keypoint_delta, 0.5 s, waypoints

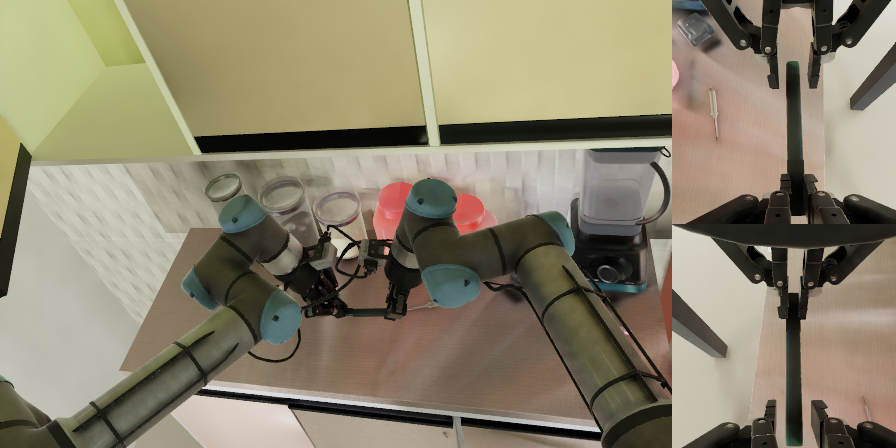R -106 921 652, -35 93 4, 14 1 99, 32. L -211 926 668, 34 94 -5, -16 0 -99, 14. Camera 1160, -17 71 69, 97 23 0

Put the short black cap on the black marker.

R591431452497500487501500515 L500500500502500513498500487
